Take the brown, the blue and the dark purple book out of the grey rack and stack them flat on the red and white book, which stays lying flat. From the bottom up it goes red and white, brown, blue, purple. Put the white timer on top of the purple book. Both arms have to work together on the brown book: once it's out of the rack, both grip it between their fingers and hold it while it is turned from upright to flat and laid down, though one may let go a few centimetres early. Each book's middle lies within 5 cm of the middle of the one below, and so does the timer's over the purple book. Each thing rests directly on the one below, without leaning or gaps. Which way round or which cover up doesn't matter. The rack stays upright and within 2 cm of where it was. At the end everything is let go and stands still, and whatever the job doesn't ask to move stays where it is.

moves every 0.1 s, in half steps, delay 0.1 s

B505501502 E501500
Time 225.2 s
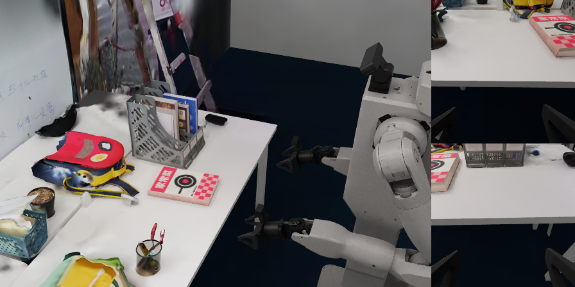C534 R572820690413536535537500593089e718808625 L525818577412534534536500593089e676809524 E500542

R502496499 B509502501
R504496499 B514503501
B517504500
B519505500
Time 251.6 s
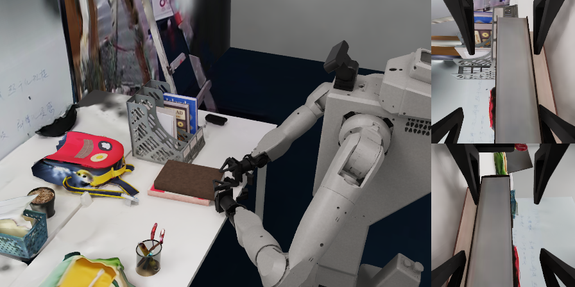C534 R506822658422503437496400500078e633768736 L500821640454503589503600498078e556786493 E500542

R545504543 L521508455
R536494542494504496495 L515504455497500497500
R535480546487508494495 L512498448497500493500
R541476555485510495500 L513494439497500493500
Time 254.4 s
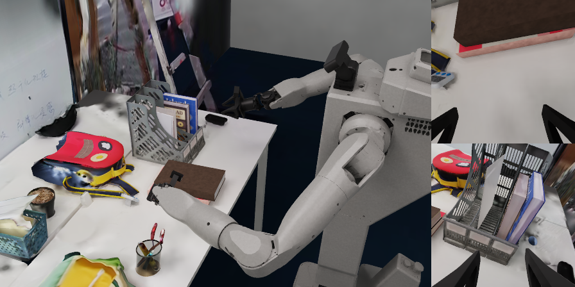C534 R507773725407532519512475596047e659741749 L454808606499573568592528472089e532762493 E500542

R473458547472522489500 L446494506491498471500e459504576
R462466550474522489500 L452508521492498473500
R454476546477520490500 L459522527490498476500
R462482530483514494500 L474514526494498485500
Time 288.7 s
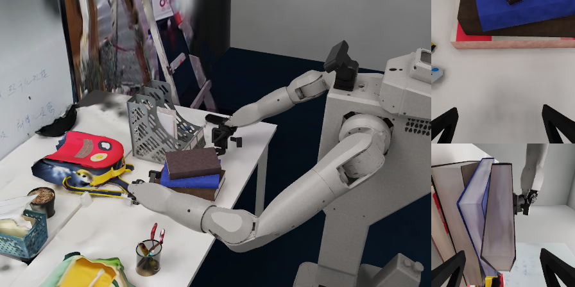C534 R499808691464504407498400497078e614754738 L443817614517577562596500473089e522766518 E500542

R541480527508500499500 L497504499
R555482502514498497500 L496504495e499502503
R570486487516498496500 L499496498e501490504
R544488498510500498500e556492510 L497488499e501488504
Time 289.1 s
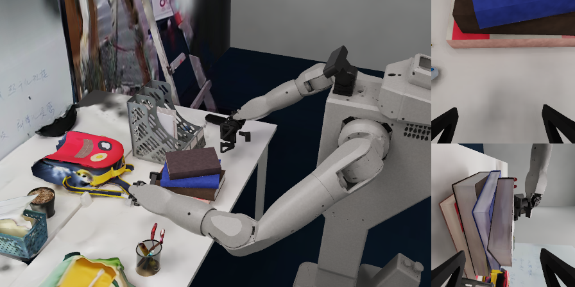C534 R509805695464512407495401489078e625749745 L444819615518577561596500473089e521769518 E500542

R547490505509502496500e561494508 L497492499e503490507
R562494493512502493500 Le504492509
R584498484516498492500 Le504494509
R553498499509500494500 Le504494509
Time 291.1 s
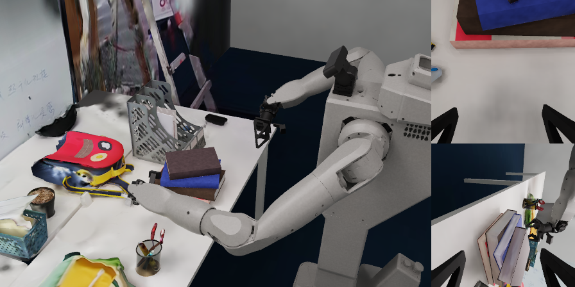C534 R546799692467543416484410460078e663733751 L443817614518577562596500473089e521768517 E500542

Le506496509
Le506496509
B506502500
B511503500
B515503500
B518503500
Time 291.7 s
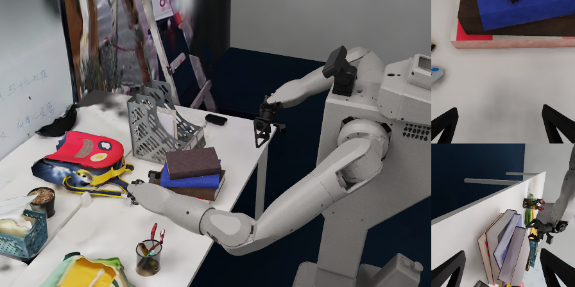C534 R546799692467543416484410460078e663733751 L442817615518577562596500473089e520768518 E500542

B519503500
B520504500
B520504500
B520504500
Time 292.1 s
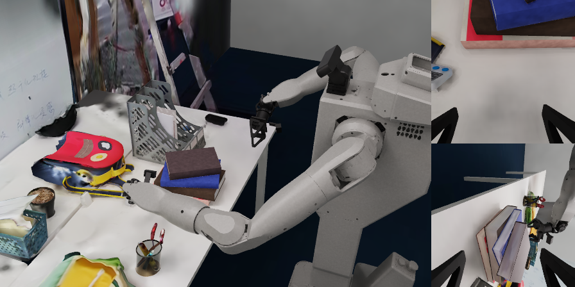C534 R541799693467543416484410460078e658733752 L437817616518577562596500473089e515768519 E500542

B519504500
B519503500
B519503500
B519503500
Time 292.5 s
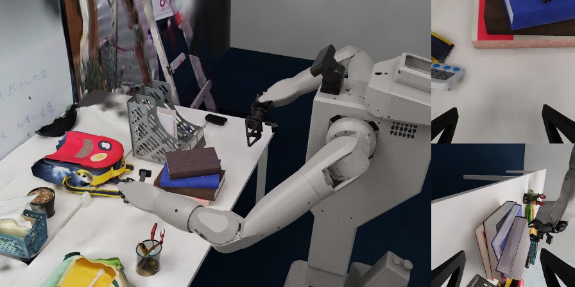C534 R536799694467543416484410460078e654733754 L433817617518577562596500473089e511768520 E500542

B520504500
B520504500
B520504500
B519504500
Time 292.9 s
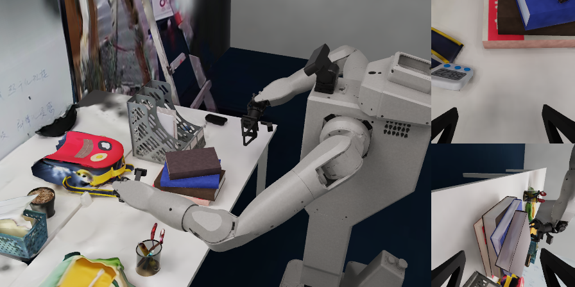C534 R532799696467543416484410460078e649733755 L428817619518577562596500473089e506768521 E500542

B519503500
B519503500
B519503500
B520503500
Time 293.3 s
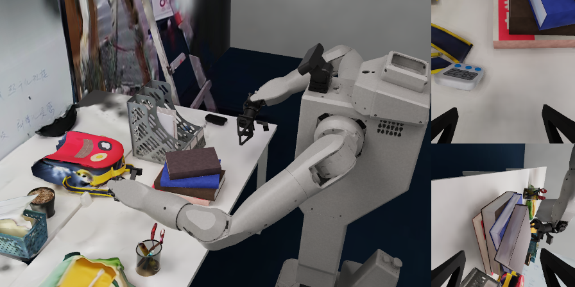C534 R527799697467543416484410460078e644733756 L423817620518577562596500473089e501768523 E500542

B520504500
B520504500
B519504500
B519504500
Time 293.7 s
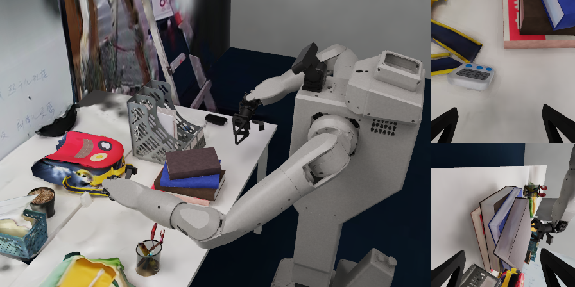C534 R522799698467543416484410460078e640733758 L419817621518577562596500473089e497768524 E500542

B519503500
B519503500
B520503500
B520504500
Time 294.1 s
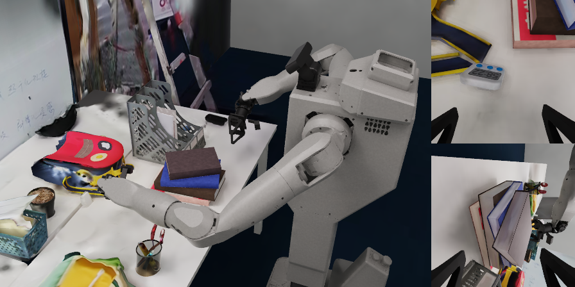C534 R518799700467543416484410460078e635733759 L414817622518577562596500473089e492768525 E500542

B520504500
B519504500
B514503500
B509502500
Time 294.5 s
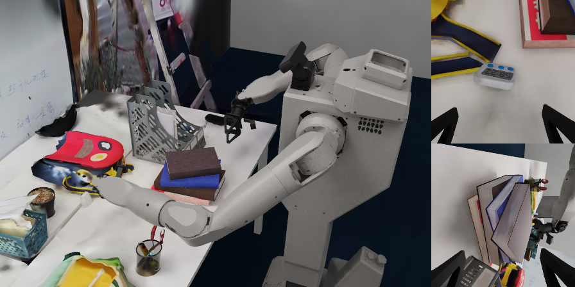C534 R513799701467543416484410460078e631733760 L409817624518577562596500473089e488768526 E500542

B505502500
hold
hold
hold
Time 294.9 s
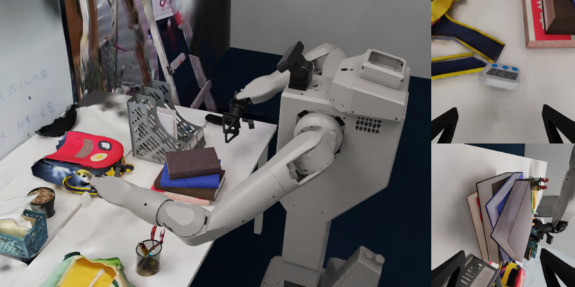C534 R512799701467543416484410460078e629733760 L408817624518577562596500473089e486768528 E500542

hold
L507522523490506502500
L514540546481512505500
L514532552483512507500
L513526551493508503500
L509530535494504502500
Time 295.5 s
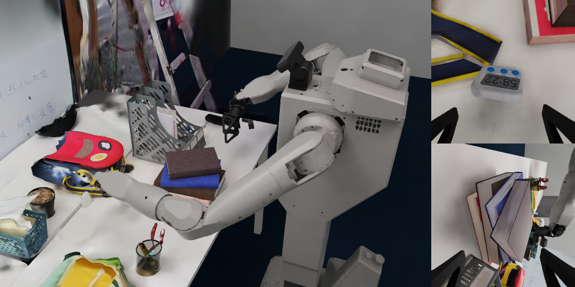C534 R511799701467543416484410460078e629733760 L410824631518583553594500467089e484768533 E500542

L505536524494502502500
L506534521494502500500
L505526517
L507522519
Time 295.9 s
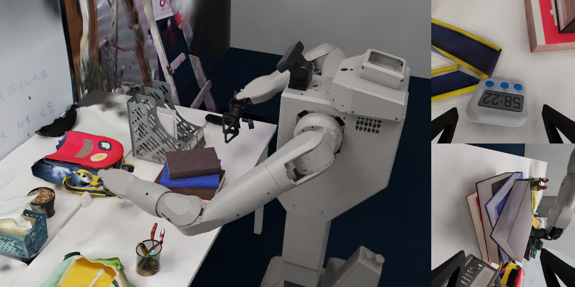C534 R511799701467543416484410460078e629733760 L411828635519585550594499465089e484769539 E500542

L505520513
L500520506
L503518507
L504520509
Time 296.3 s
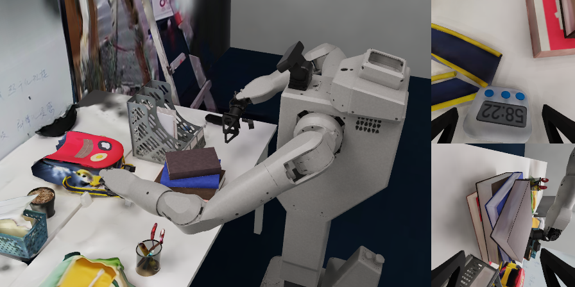C534 R511799701467543416484410460078e629733760 L412830637519585550594499466089e484769541 E500542

L506522510
L505518507
L503512503
L502508499
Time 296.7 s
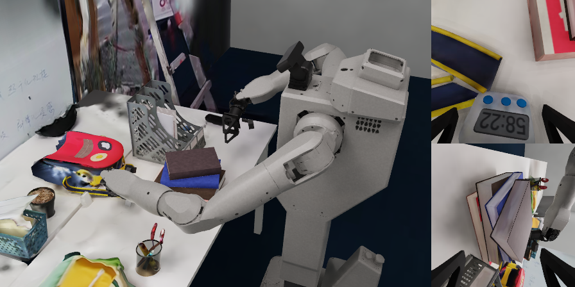C534 R511799701467543416484410460078e629733760 L412832639519585550594499465089e484770542 E500542

L500508500499502503465
L500508500499502503465
L500506500500500500480
L503504501500500500490
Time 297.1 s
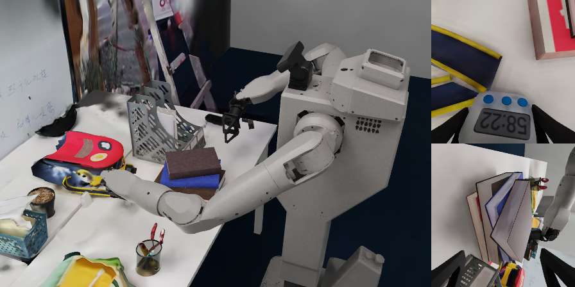C534 R511799701467543416484410460078e629733760 L412833638519585549594500465066e484770542 E500542

L503504501500500500490
L501506502500500500490
L500506500
L503504501
L502504499
L500504500
L500504500
L502504499
hold
L500504500
L499504498
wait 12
L507460497
L516416496500496500490
L534394487500490500490
L539388478503486501490
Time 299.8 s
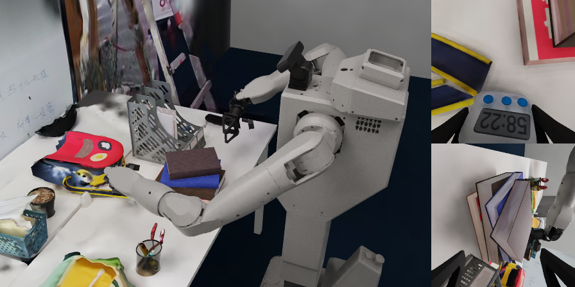C534 R511799701467543416484410460078e629733760 L417827638518586548594498467066e485769537 E500542

L556400472503484501490
L566416472501480502490
L580428473500480500490
L584432478499480498490
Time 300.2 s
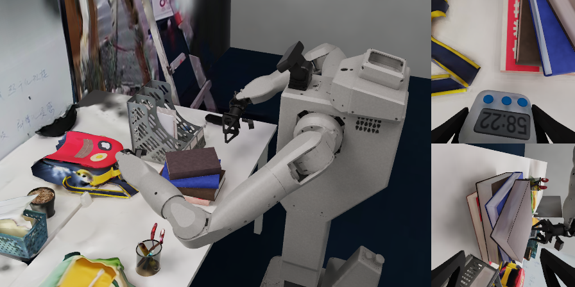C534 R511799701467543416484410460078e629733760 L428807634511586550598499480066e487766521 E500542

L586432490502478499490
L588434500502476499490
L582452517502480499490
L569456522498480501490e455346455
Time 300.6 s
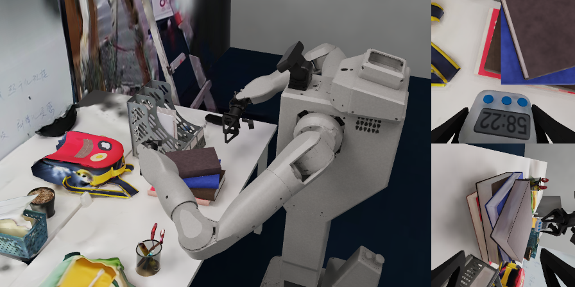C534 R511799701467543416484410460078e629733760 L446798634506585552600497494066e491764510 E500542

L550436530500472506490e450338472
L564436544500468504490e444332490
L584446555499466503490e446350506
L593456562496462501490e447372525
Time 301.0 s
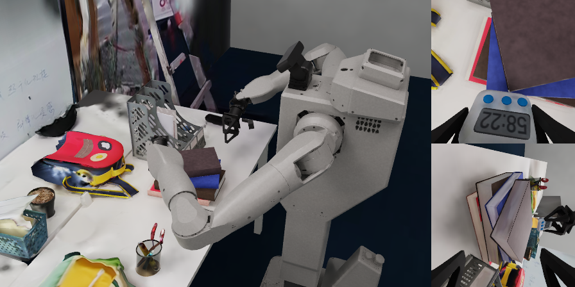C534 R511799701467543416484410460078e629733760 L451794639501585553600499501066e487751507 E500542

L594462570496460501490e448400544
L593464579494462502490e449424563
L596472585494466500490e450444580
L593486590494472500490e450462592
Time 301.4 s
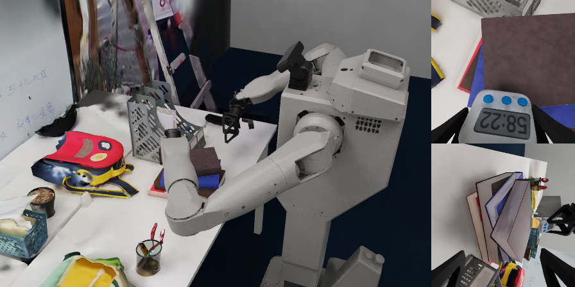C534 R511799701467543416484410460078e629733760 L460790647492584554599499516066e482742511 E500542

L588498592494476500490e453472600
L577502586496482501490e461480599
L557496568498490501490e470482576
L535502544
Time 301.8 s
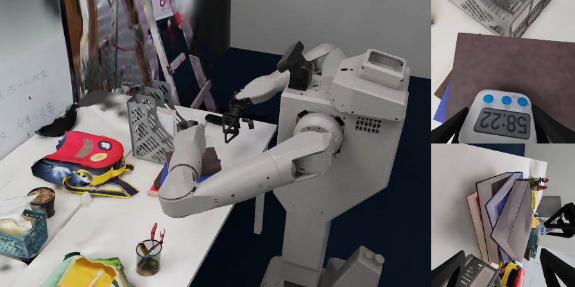C534 R511799701467543416484410460078e629733760 L473792660485586549596500530066e476739524 E500542

L504510522
L494520513
L500522511500496500490
L507514512
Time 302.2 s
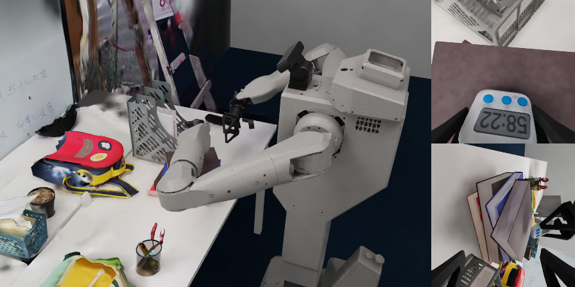C534 R512799701467543416484410460078e629733760 L476795665484586549596500529066e474739530 E500542

L505508513e497498510
L502506510
L497504510
L498506512
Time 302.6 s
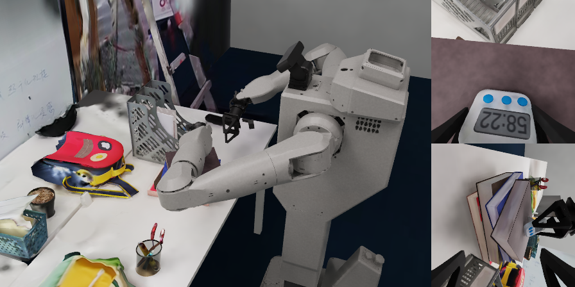C534 R512799701467543416484410460078e629733760 L477798666484586549595500530066e474740532 E500542

L499506509
L500504504
hold
hold
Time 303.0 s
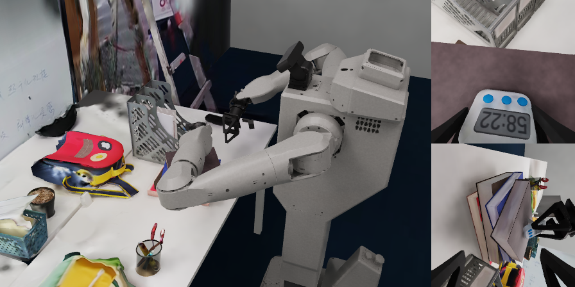C534 R512799701467543416484410460078e629733760 L477799667484585550595501530066e473741533 E500542

hold
L501502502502498499526
L498502501500498500526
L500502500500500500518
L499494503
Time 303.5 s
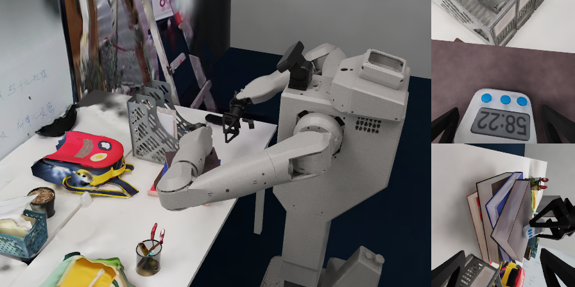C534 R512799701467543416484410460078e629733760 L477800667484585550595500531088e474741533 E500542

L499496503
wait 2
L507464480
L514432458
L513414439
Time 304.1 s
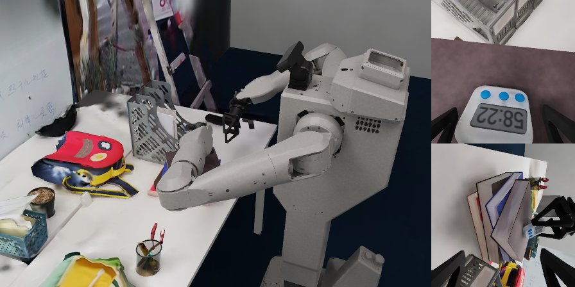C534 R512799701467543416484410460078e629733760 L479796665485586549595499530089e474739531 E500542

L502420428
L506438418
L508446411
L502470441
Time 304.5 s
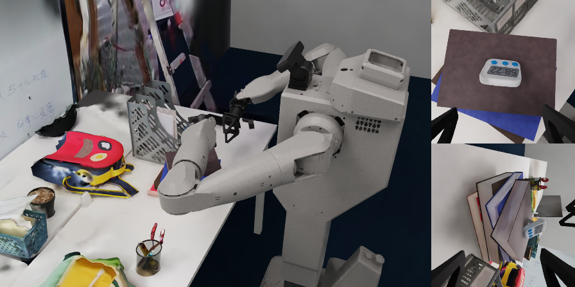C534 R512799701467543416484410460078e629733760 L481781652484585550595500530089e476731518 E500542

L497492475
hold
L501504502e498494501
L501504502e498492501
